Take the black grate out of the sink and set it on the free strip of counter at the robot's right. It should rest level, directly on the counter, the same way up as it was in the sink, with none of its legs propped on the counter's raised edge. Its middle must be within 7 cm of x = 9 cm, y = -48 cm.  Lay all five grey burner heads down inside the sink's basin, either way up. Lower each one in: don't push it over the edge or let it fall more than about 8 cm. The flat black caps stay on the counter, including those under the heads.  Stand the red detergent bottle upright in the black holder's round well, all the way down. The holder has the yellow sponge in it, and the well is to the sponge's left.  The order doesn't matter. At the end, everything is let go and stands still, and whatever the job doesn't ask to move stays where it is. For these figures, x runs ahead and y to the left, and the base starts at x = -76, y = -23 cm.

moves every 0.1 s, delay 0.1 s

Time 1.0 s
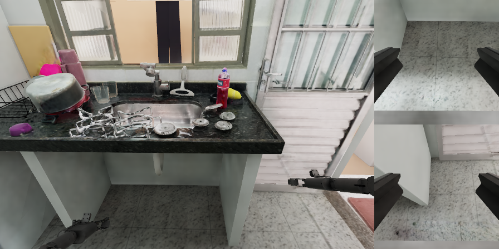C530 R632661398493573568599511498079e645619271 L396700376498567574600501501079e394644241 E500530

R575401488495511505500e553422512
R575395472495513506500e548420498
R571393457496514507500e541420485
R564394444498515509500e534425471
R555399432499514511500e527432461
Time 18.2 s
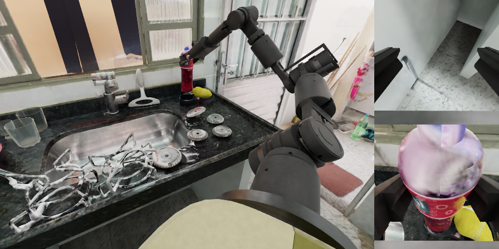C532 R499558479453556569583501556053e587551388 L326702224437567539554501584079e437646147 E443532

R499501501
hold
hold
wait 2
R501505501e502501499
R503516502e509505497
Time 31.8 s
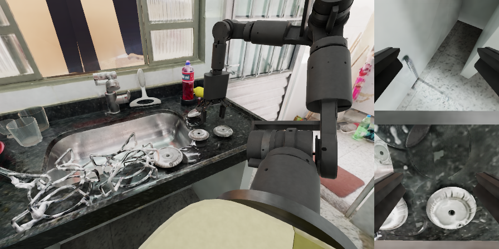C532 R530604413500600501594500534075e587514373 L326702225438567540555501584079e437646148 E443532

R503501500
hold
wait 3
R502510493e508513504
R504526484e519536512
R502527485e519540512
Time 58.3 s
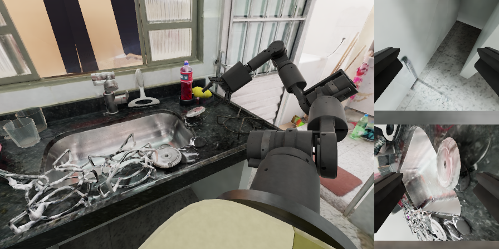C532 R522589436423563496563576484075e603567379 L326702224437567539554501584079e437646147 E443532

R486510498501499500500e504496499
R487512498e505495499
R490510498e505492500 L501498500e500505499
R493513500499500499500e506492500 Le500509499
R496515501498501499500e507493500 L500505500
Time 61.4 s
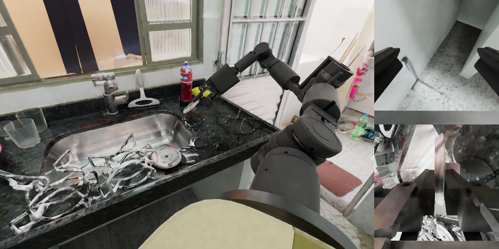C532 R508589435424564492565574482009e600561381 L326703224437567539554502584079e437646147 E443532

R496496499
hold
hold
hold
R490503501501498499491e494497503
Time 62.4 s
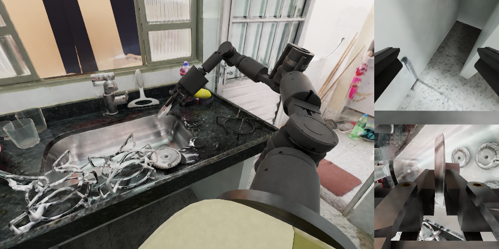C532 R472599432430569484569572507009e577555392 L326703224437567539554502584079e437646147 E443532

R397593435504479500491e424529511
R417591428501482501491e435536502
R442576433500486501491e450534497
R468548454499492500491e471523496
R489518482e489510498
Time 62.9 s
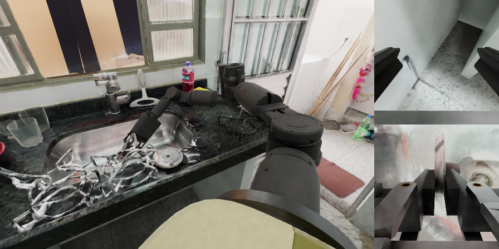C532 R428642400438571466562570534009e544568397 L326703224437567539554502584079e437646147 E443532

R498503497
hold
hold
hold
hold
R500501500500500500530
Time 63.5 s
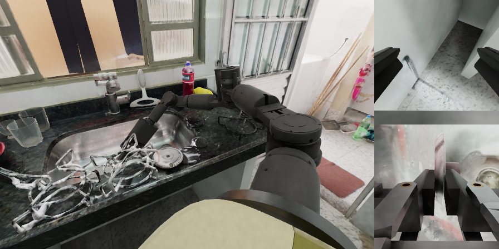C532 R426644397439571465562571534009e541570396 L326703224437567539554502584079e437646147 E443532

R500501500500500500530
R500500500500500500526
R500500500500500500508
hold
hold
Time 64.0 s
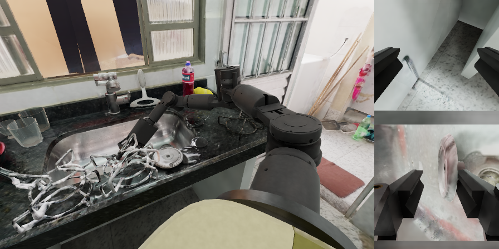C532 R426644397439571465562571534038e542569396 L326703224437567539554502584079e437646147 E443532

hold
R509490505
R518479511
R528470514500497500500
R534464513501493500500
R537461507501488501500
R538461501501485501500
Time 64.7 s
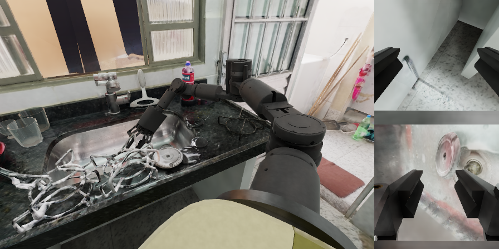C532 R440630402441571461559570540038e548563397 L326703224437567539554502584079e437646147 E443532

R539461497502484500500
R538460495502484500500
R537460495502484500500
R537460494501483500500
R520478496501490499500
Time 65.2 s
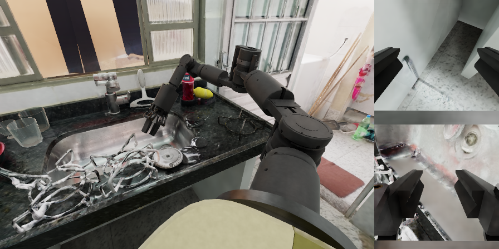C532 R461608401455572447543569558038e548555397 L326703224437567539554502584079e437646147 E443532

R503495499
hold
hold
hold
R511497483499491500500e501499500
R537490449498471499500e498493499
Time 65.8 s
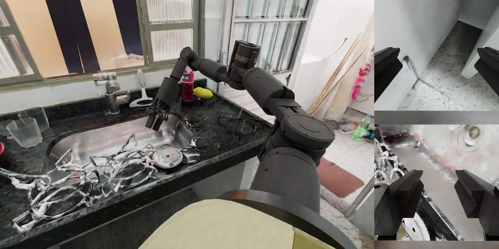C532 R465604399460573444538568562038e545551396 L326703224437567539554502584079e437646147 E443532

R558483433497458498500e495489498
R551484451496466498500e495491498
R522493482498487499500e497496499
R503498497
hold
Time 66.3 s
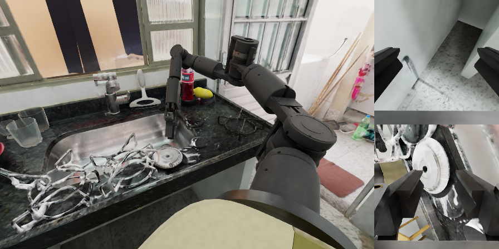C532 R484599377492571430507571570038e544548395 L326703224437567539554502584079e437646147 E443532

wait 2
R500504497e500503501
R499512489499499499500e505511502
R499518482e509517504
R499519478e515520504
R500516481e515518503
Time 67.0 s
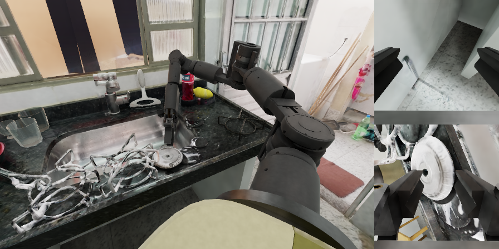C532 R483603371493570429507571570038e546552396 L326703224437567539554502584079e437646147 E443532

R500510488501500501500e510511502
R500504496e506505501
hold
hold
hold
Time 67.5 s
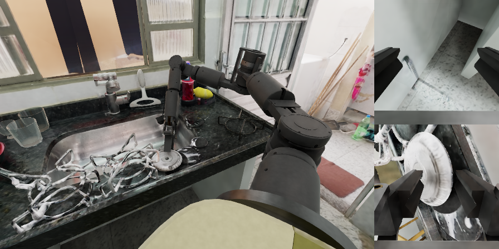C532 R483607367493571430507571570038e550557397 L326703224437567539554502584079e437646147 E443532

hold
R500500500500500500462
R500500500500500500462
R500501500500500500474
R500501501500500500480
R500501501500500500480
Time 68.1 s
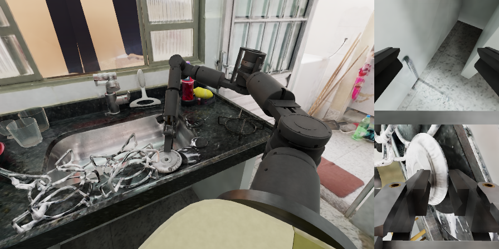C532 R483606367492570429506571570021e550556397 L326703224437567539554502584079e437646147 E443532

R500502500500500500480
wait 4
R501489501
R502476502
R503470502500500500482
R503468501500500500486
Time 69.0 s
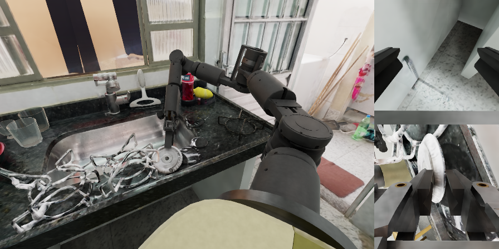C532 R484600367492570429507571570013e550554397 L326703224437567539554502584079e437646147 E443532

R503469503500500500489
R504469505500500500492
R508474514500507503492
R511478523501513506492
R511481526501516507492
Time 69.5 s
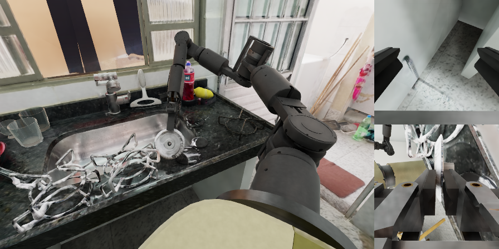C532 R485582371487571430510571570008e550546396 L326700221437567538553502585079e439643146 E443532

R509482524500516508492
R508482525500517507492
R507482524500517507492
R506482524500516508492
R505482525500516507492
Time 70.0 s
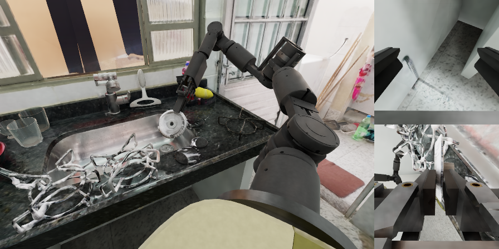C532 R492575386456567440523573565008e571549394 L326703224437567539554502584079e437646147 E443532

R503490514500509504492
R501498503
hold
hold
hold
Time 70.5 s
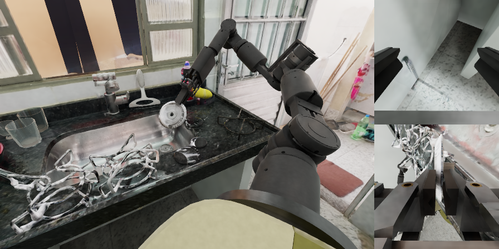C532 R493571391447565446526574562008e576551393 L326703224437567539554502584079e437646147 E443532

R492507503500501499492e497501501
R473526510500504496492e486504504
R452552516500507492492e474509508
R439577518500509490493e464515510
R438598514500509488493e459523509
R445609508501508488493e459530507
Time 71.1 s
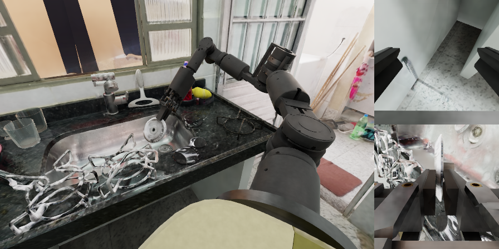C532 R470597398448571452541570558008e566555396 L326703224437567539554502584079e437646147 E443532

R458606501501506490493e464534503
R473590495501504492493e473531500
R487556494501503495493e485520499
R496521497e494508499
R499504499
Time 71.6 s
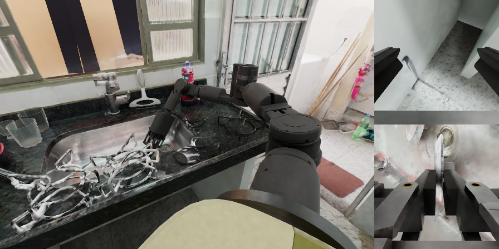C532 R454640398455579457557562555008e552568397 L326703224437567539554502584079e437646147 E443532

hold
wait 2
R500500500500500500532
R500500500500500500532
R500501500500500500527
R500501500499500500508
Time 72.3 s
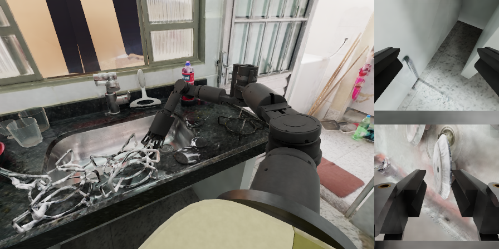C532 R454640398455579458557562555034e552569397 L326703224437567539554502584079e437646147 E443532

hold
hold
hold
R507487507
R513473513
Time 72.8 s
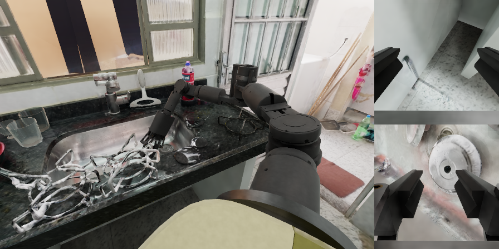C532 R455639399455579457557562554038e551568397 L326703224437567539554502584079e437646147 E443532

R510458511
R506448507
R502444504
R499443501
R498443500
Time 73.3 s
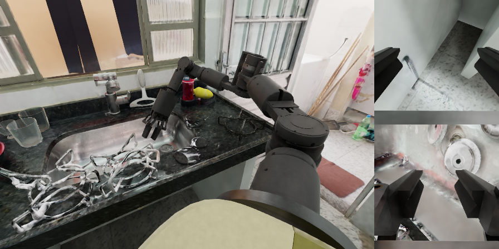C532 R459614402455578457557562554038e551559397 L326703224437567539554502584079e437646147 E443532

R499444500
R500467500
R499492500
hold
hold
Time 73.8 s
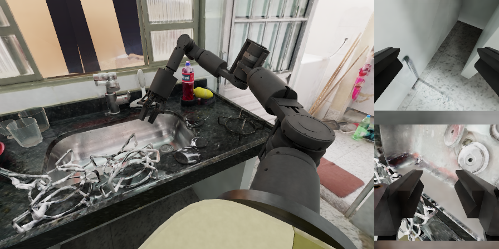C532 R458596403454578457556562554038e547551396 L326703224437567539554502584079e437646147 E443532

hold
hold
hold
hold
hold
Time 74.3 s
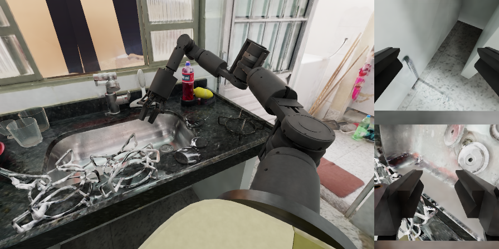C532 R458596403454578457556562554038e547551396 L326703224437567539554502584079e437646147 E443532

hold
hold
hold
hold
hold
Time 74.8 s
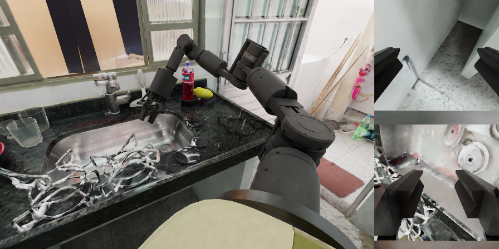C532 R458596403455578457556562554038e547551396 L326703224437567539554502584079e437646147 E443532

hold
hold
hold
hold
hold
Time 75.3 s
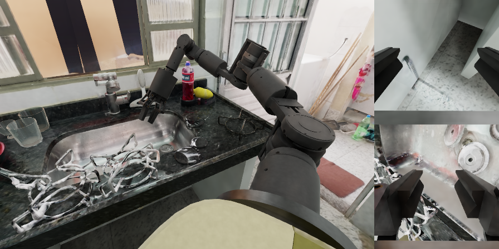C532 R458596403455578457556562554038e547551396 L326703224437567539554502584079e437646147 E443532

done
